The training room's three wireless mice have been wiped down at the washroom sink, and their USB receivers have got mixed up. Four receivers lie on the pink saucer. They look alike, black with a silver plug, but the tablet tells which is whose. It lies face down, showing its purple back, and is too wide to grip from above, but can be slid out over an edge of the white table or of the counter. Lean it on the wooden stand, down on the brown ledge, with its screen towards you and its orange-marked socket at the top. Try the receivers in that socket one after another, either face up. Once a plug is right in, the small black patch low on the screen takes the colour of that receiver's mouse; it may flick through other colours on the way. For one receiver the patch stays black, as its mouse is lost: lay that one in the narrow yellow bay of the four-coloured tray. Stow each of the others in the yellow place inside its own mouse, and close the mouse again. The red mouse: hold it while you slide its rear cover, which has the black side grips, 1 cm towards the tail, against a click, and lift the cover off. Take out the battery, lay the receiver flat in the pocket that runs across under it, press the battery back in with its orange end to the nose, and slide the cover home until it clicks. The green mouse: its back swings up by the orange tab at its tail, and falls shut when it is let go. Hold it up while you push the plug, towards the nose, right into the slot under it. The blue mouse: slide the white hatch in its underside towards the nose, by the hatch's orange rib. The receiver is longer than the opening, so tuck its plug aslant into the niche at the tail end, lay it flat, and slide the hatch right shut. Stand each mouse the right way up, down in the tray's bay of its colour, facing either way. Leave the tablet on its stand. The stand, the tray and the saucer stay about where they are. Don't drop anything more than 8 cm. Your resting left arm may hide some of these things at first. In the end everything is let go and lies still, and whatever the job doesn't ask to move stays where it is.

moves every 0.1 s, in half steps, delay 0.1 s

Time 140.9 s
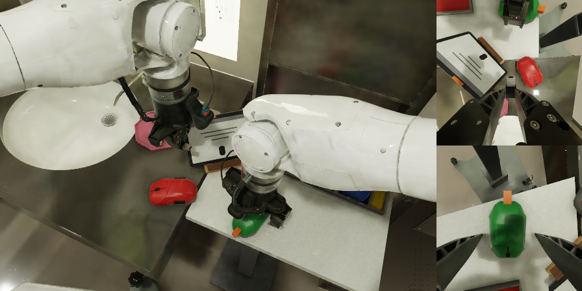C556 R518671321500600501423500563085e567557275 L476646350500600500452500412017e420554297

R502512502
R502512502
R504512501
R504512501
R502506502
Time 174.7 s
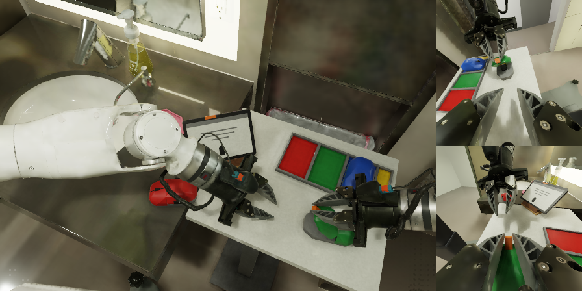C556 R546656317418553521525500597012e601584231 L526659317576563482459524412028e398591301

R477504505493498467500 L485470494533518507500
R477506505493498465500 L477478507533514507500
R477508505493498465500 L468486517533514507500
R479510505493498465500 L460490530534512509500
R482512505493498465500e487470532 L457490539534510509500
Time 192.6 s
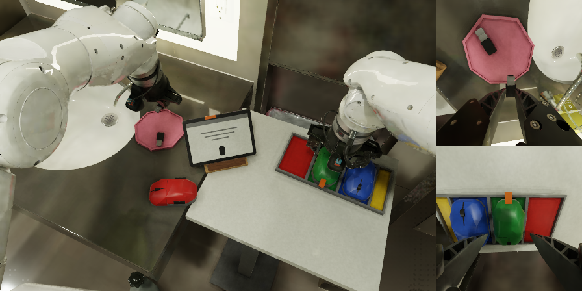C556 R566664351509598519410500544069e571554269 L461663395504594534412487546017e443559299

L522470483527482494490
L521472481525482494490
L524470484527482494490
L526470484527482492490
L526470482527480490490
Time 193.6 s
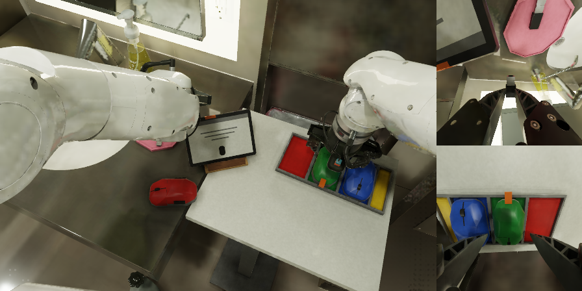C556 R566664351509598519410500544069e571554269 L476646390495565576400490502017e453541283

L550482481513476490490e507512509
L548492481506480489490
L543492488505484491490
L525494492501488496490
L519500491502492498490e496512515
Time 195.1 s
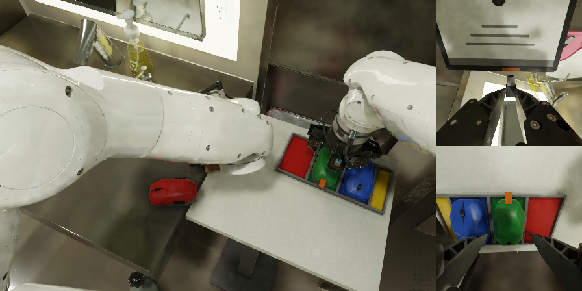C556 R566664351509598519410500544069e571554269 L491644382481559578403501475017e457548288

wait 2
L501504496500504502490
L503510492498506502490
L501510490499504504490
L501506494
L501506494e486508512
L497506496e480508517
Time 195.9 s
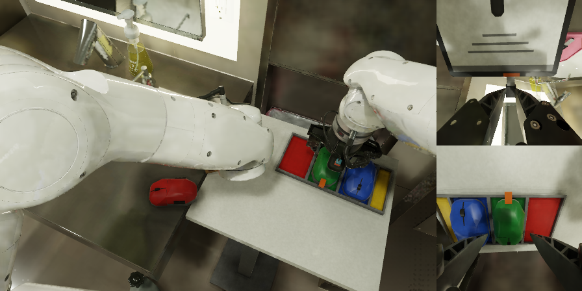C556 R566664351509598519410500544069e571554269 L492646380481559579403499478017e458548288

L499508496
L501506496
L501506494
L499506494
L499506494e493502505
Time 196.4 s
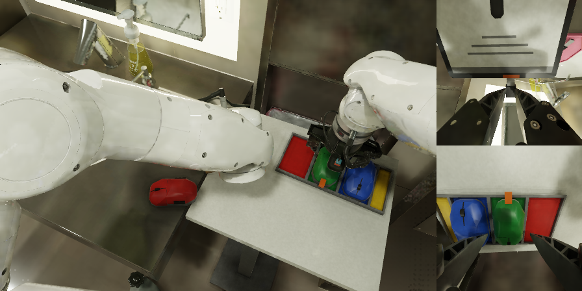C556 R566664351509598519410500544069e571554269 L492647380481559579403500477017e456550290

L499506496
L499506496
L499506496
L499506496
L499504496
L499504496
L499504496
L500504498
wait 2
L501506494
L502510490
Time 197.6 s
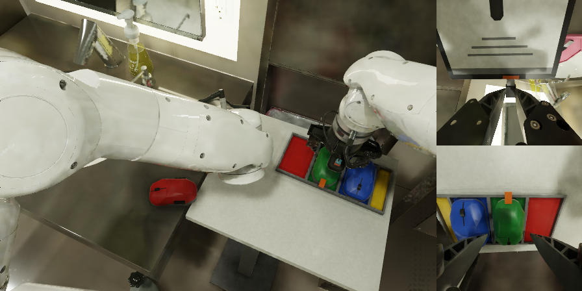C556 R566664351509598519410500544069e571554269 L492647380481559579403499477017e455550290

L502512490
L502514490
L503506492e491506509
L501506492e487506510
L502502498
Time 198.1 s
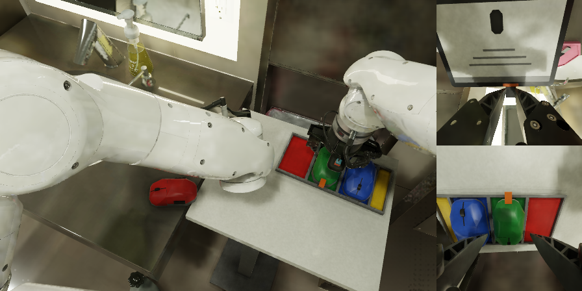C556 R566664351509598519410500544069e571554269 L492649377481559579403499477017e455551291

hold
hold
hold
L500498500506502499490
L500496500512502500490
L499492504508502503490
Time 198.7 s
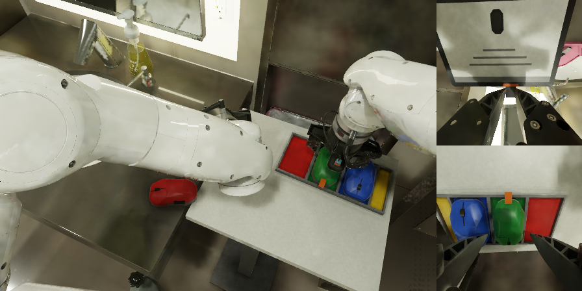C556 R566664351509598519410500544069e571554269 L492649377482557580403500478017e454551292

L498488510
L495476521
L493466531
L494468527506498497490e483498507
L499474518508498497490e489502506
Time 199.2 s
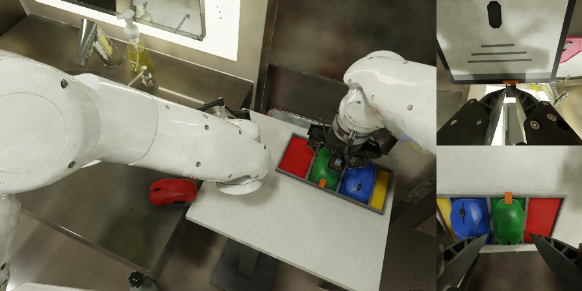C556 R566664351509598519410500544069e571554269 L491647379482556581402499479017e454551292

L501488508
L501488510
L501488510
L501486510
L499490506
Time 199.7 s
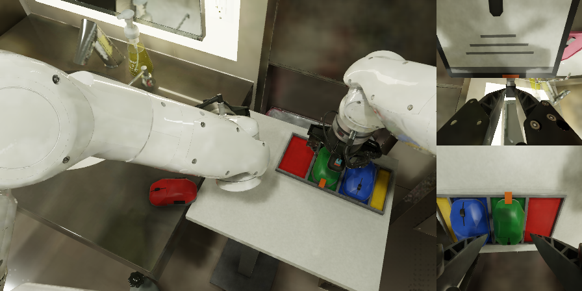C556 R566664351509598519410500544069e571554269 L491646380482555581402500478017e453551292

L499492504
L499496504
hold
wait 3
L510482488484504502490
L523464476470508502490
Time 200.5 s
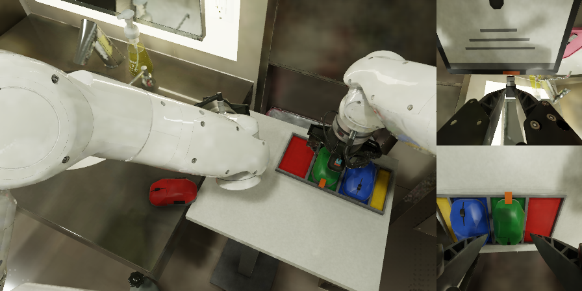C556 R566664351509598519410500544069e571554269 L491645380482556581402499479017e452551292

L537468464472508500490
L545494451474510502490
L540508454478510503490
L538510456480512501490
L543520449476514502490
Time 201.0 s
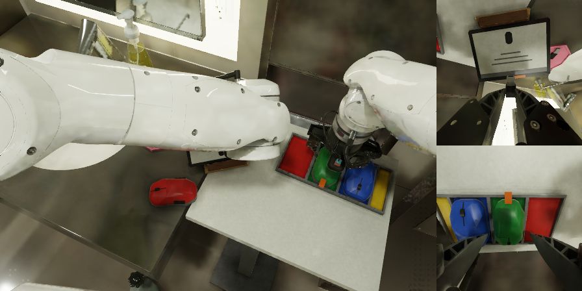C556 R566664351509598519410500544069e571554269 L500643370486574566401492489017e449547290

L538518456480510501490
L538522456480510501490
L541530449476514500490
L540528454480512499490
L538530454480512499490
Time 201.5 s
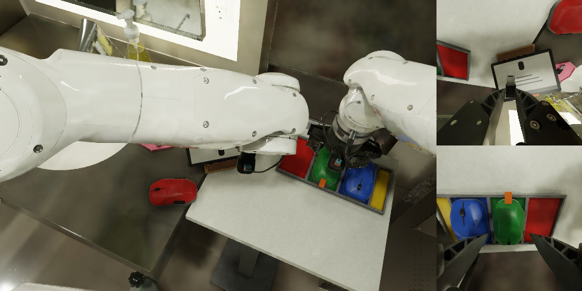C556 R566664351509598519410500544069e571554269 L510648358492585552401490502017e450549291

L541534449478514499490e505526519
L538532454480512499490e503528520
L538534454477512497490
L539538452477514497490
L538538454479512497490
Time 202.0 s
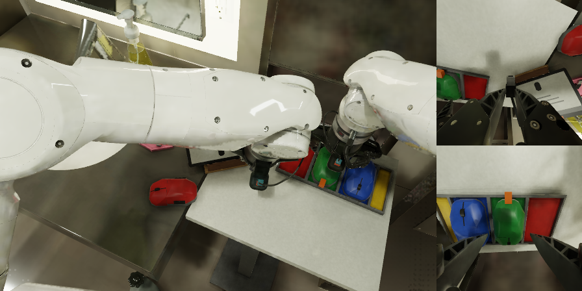C556 R566664351509598519410500544069e571554269 L519656346498594535401492515017e452555295

L536542454477512497490
L532544459479510495490
L529540463483508496490
L522532469486508498490
L517528479490506498490
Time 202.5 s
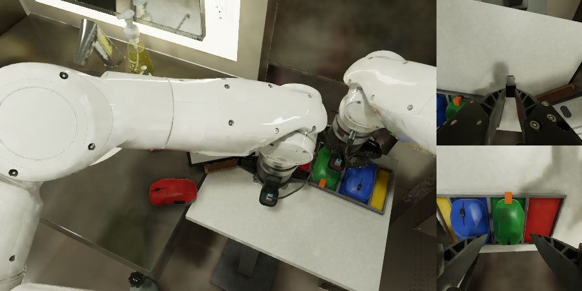C556 R566664351509598519410500544069e571554269 L527666336503598519403498526017e455562298

L508526489494502499490
L505526491e498526512
L503522493e496524513
L505518493496500499490
L503512495
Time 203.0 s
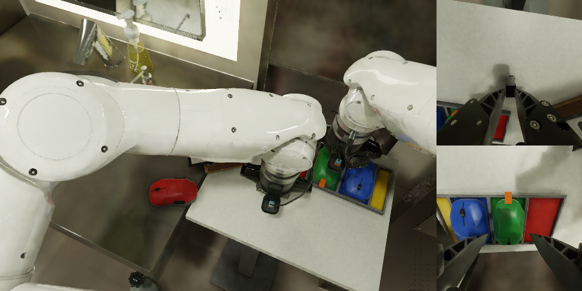C556 R566664351509598519410500544069e571554269 L528672333503599515404499528017e456567300

L502512498
L502514498
L502516498
L502510498
L502504498
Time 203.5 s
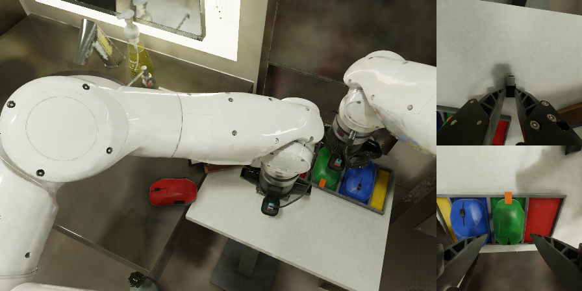C556 R566664351509598519410500544069e571554269 L529675333504599514404500528017e456569301

L502502498500500498514
L502502498500500498514
L500502498500500500511
hold
hold
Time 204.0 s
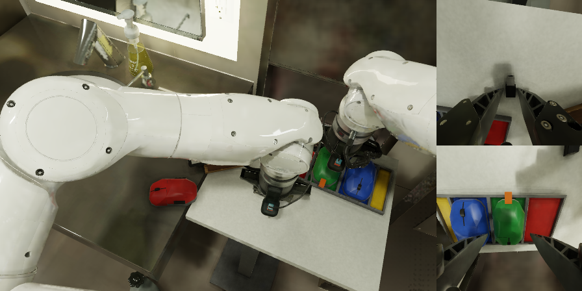C556 R566664351509598519410500544069e571554269 L529675333504599514404500528029e456569301

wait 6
L497470496
L495442493
L500450498
L483472519502498498500
L461478538501496496500
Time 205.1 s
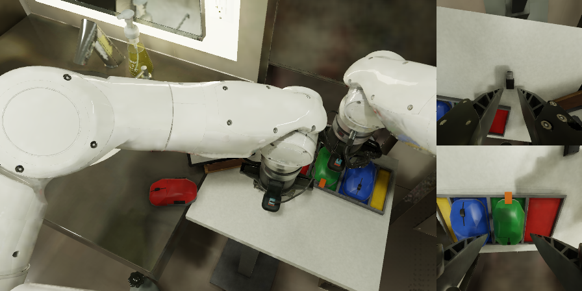C556 R566664351509598519410500544069e571554269 L528668333504599514404500527029e453565300

L451474552501494496500
L450476548501494496500
L452476545503494495500
L450478546503494495500e449500508
L472486528e467504507
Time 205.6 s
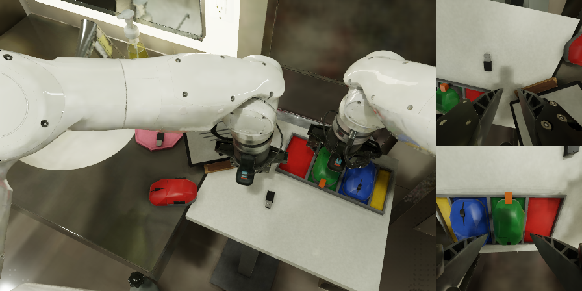C556 R566664351509598519410500544069e571554269 L515662345507598516402504522029e441562301

L471486524502496498500
L460478532501496496500
L446470544503494495500
L468482527
R474494488504498497485 L469480521502496498500
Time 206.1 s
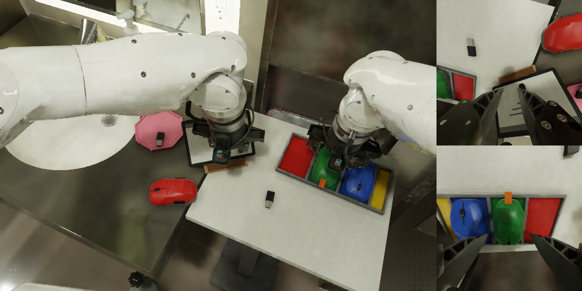C556 R566664351509598519410500544069e571554269 L505657354509598519402506517029e431561302

R450488473508494497485 L457472526504494497500
R436484465508490499492 L445464538506492497500
R460488478506494499500 L467478521
R460496478506494497486 L467478521502496498500e465502497
R449500471508492497486 L455470525503496495500e457502494
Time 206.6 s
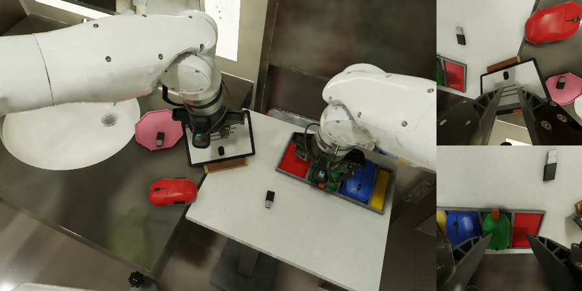C556 R556661346510596525408499540051e571549265 L494651360510597521401507513029e423559300

R434502463510490497492 L444464531505494495500
R458500476506494497500e505496491 L468476517
R458510476504494497492e504502499 L467486523504496497500
R450520473508494497492 L452488533504494497500
R438528461508490497495 L439484541506494497500
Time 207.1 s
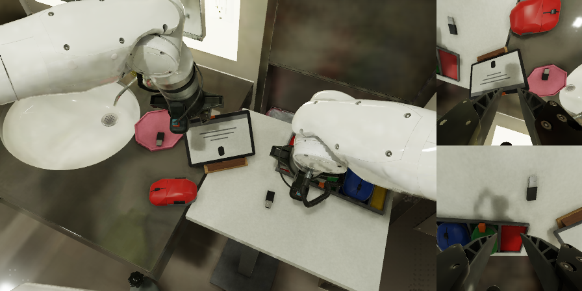C556 R543662340511594533406499535035e570547263 L483646367512596525401510509029e414559298

R462518475504492497500 L468488527
R462522475504494497500 L470506527501498496500
R452530475508494497500 L461520536501498496500
R442540462506490497500 L444530545503494495500
R464526477504494497500 L470518527e478526503
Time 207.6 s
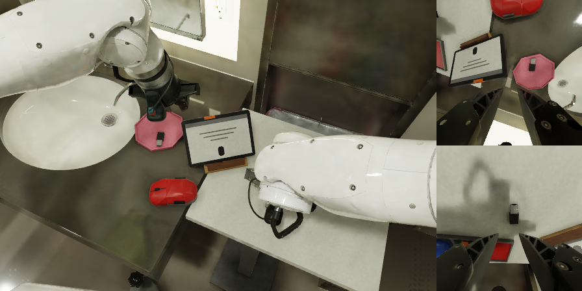C556 R531669333512591540404499529033e566547266 L472647376514595529401513506029e407562298

R486510488 L471530508499498496500
Re506506501 L466544505
R500500500e508506501 L456554502497498496500
L476536500
L487530492
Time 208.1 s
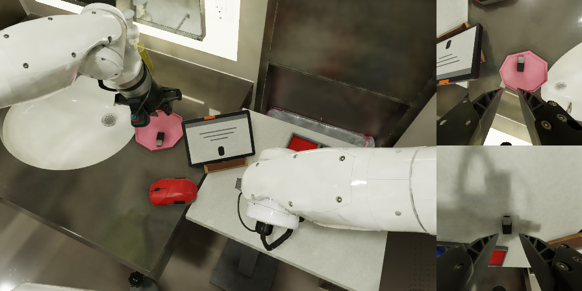C556 R528671331512591540404500527033e565548269 L462656379516594529401516504029e400569298

L492532487498502498500
L490534485
L492526487
L495520491498500498500
L497516492
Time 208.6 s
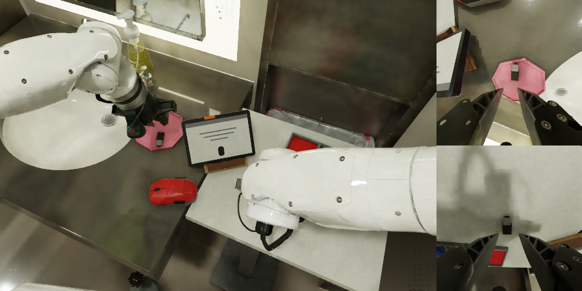C556 R528671331512591540404500527033e565549269 L460663377517595528401516504029e398571297

L495512495
L497512494
L497512494
L497512494
L497510494500500498500
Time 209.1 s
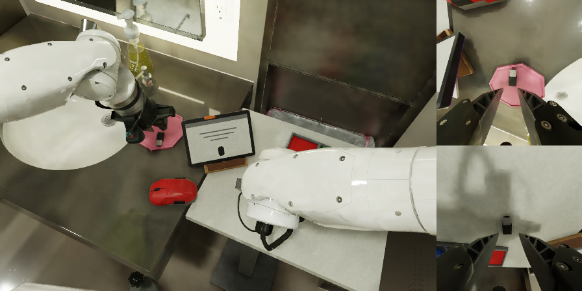C556 R528671331512591540404500527033e565549269 L459666376517595527402517504029e396573297

L499506496
hold
hold
hold
R502510502
R505518503
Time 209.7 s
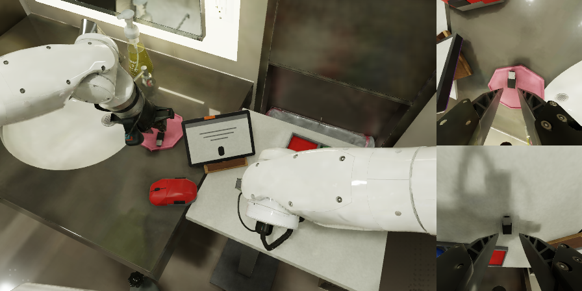C556 R528671331511591541404500527033e565549269 L458667375518595527402518504029e396573296

R504518501
R502514502
R502514502
R502514502
R502512502
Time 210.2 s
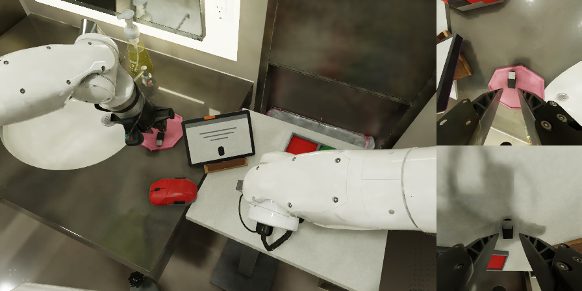C556 R529675332511591541404500527033e565551271 L459667375518595527402518504029e396573296

R503512504
R500508502
hold
hold
R500502498498500500468
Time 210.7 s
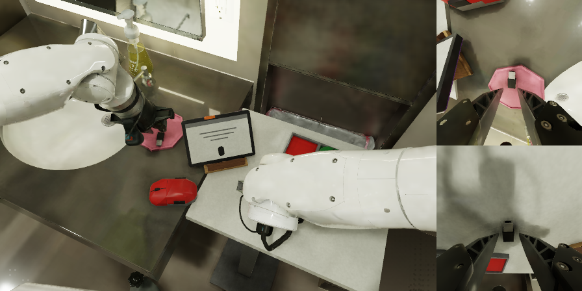C556 R529676333512591541404500527033e565552272 L459667375518595527402518504029e396573296

R500502498498500500468
R500500498500500500483
R500500498500500500484
R500500498500500500484
R500500498500500500484
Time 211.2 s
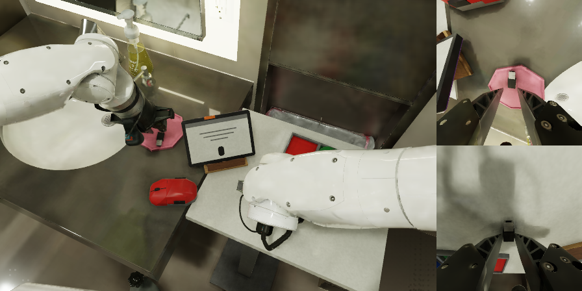C556 R529676333512591541404500528017e565551271 L459667375518595527402518504029e396573296

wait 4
R514470500
R526440500
R548440509502506502490
R564462507503508504490
R571472504503506504490e554504443
R547480503e539506460
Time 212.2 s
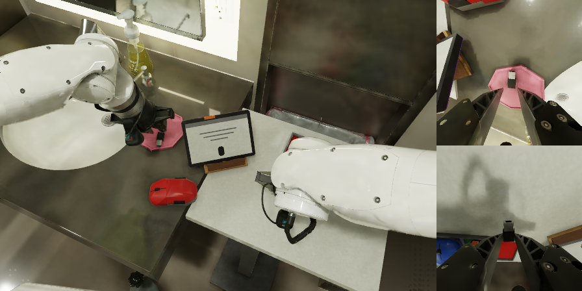C556 R540666332511591540405498530017e572548261 L459667375518595527402518504029e396573296

R547482503504506501490
R559480501505506503490
R571478502503508504490
R549484503
R550486507502506502490
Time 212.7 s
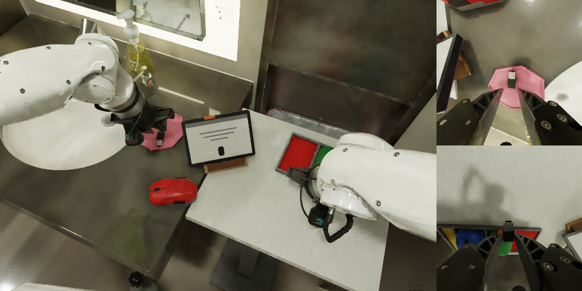C556 R554662332511591541406496535017e582549249 L459667375518595527402518504029e396573296

R563488505503506504490
R576486507505508503490e539528450
R552488507504506501490e527522466
R551494505502506502490
R565498505503506504490
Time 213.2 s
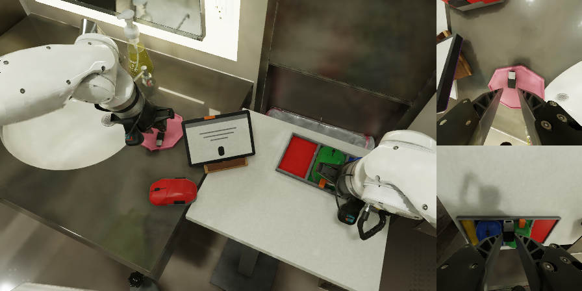C556 R567660332511590542408493539017e588553240 L459667375518595527402518504029e396573296

R579500504503508504490
R553498504
R551500505502506502490
R557504504504506501490
R561506503502506502490e519528477
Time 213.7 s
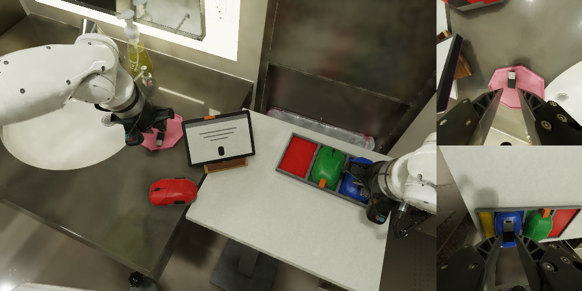C556 R582661332510590542410490543017e592558234 L459667375518595527402518504029e396573296

R547502503502504502490e515524482
R537500505
R523508503
R516514502500502502490
R512518500
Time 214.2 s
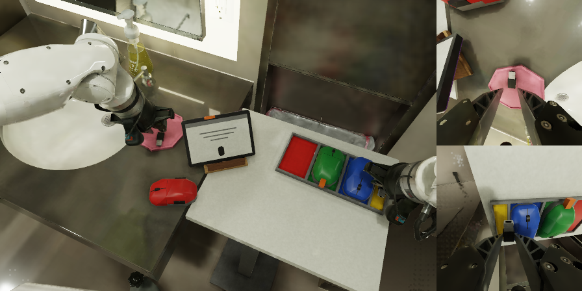C556 R591663333510590543411488544017e595562231 L459667375518595527402518504029e396573296

R512514500
R510512501
R510510502
R510512501
R510510502502502500490
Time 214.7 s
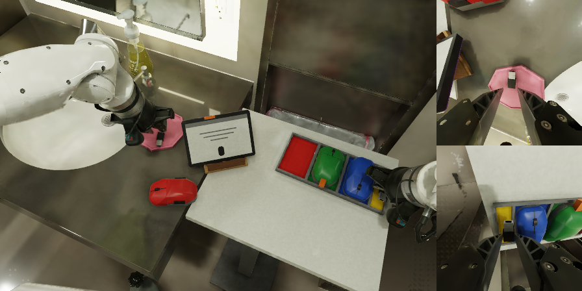C556 R593667333510590543411488545017e596563232 L459667375518595527402518504029e396573296

R508506503
R504504501
R504500501
hold
hold
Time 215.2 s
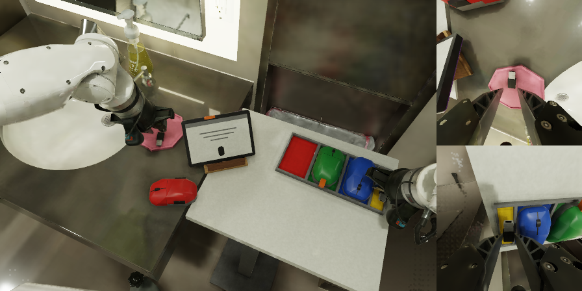C556 R593668333510590543412488545018e596564232 L459667375518595527402518504029e396573296

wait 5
R502510498
R502518498
R499522496
R500518498
R498514500500498500490
R498512500
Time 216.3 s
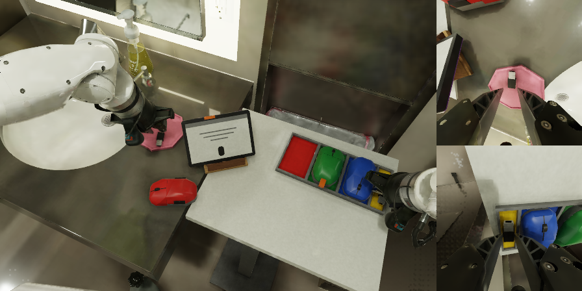C556 R594671332510589544412488545018e596565233 L459667375518595527402518504029e396573296

R498512498
R500512500
R498512500
R500508500
hold
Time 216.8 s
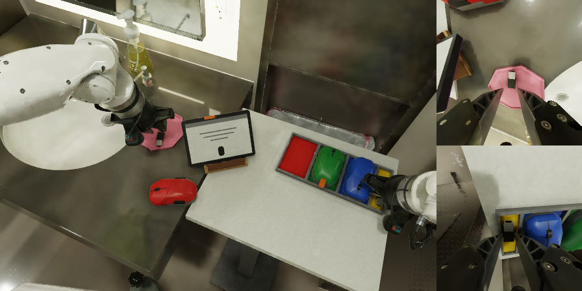C556 R594674332510589544411488545018e597566234 L459667375518595527402518504029e396573296

R500500500500500500514
R498500500500500500506
hold
hold
hold
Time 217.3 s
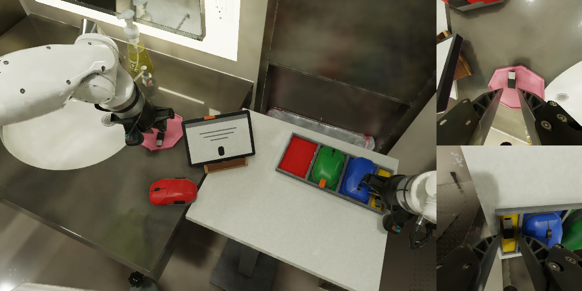C556 R594674333510589544411488545024e597566234 L459667375518595527402518504029e396573297

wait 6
R499484492 L500518502
R498472484 L500530502500502500500
R494468489 L500534502500504500500
R495480495 L500518502
R497484494 L500510500
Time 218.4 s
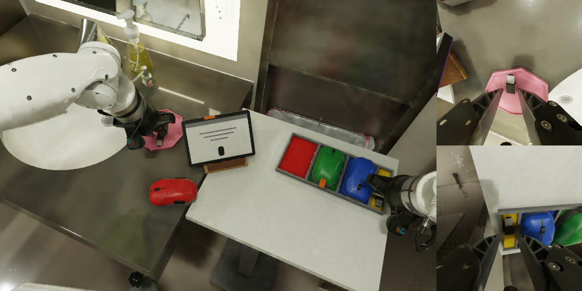C556 R594669330510589544411488545024e597565230 L459672375519594527402518506029e396575297

R499486492 L502506502
R497484494 L502506502
R497486494 L501504504
R497488494 L501504504
R497488494 L500504502
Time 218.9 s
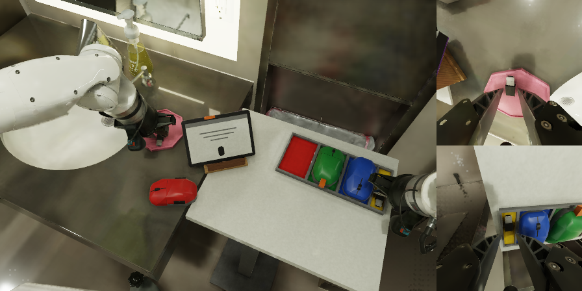C556 R593666329510589544411488545024e597564227 L459673376519594527402518506029e396576298

R497488494 L500504500
R497490496 L500504502
R500494498
hold
L500500500502500502471
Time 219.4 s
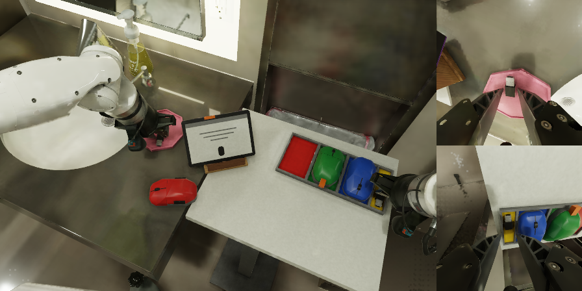C556 R593664328510589544411488545024e596564225 L459674376519594527402518506029e397576298

L500500500502500502471
L500500498500500500484
L500500500500500500484
L500500500500500500484
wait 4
L504466499
L508432499502500502490
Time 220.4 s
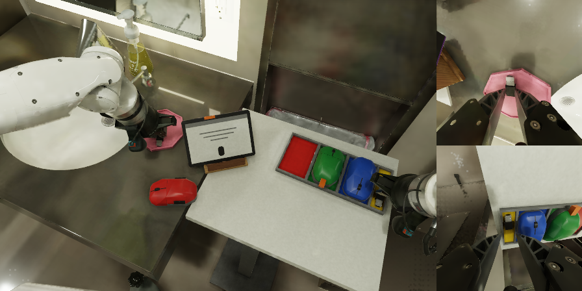C556 R593664328510589544411488545024e596564225 L459673376518594527402518506017e397575298

L527404504512500502490
L542398500519500503490
L548396495523500507490
L547396493526500510490
L541404492528496514490
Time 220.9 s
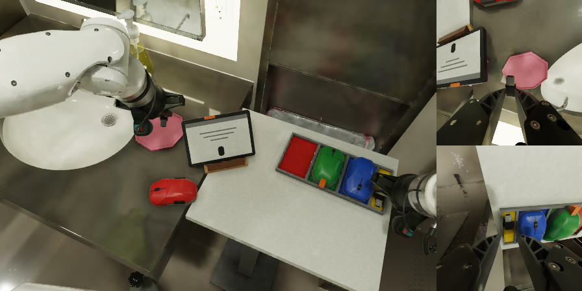C556 R593664328510589544411488545024e596564225 L466650376513590540401512506017e398565294

L535412493531494516490e519468495
L527432494530492514490e522478499
L522444497532488511490
L520464501532488511490
L523476507532488509490
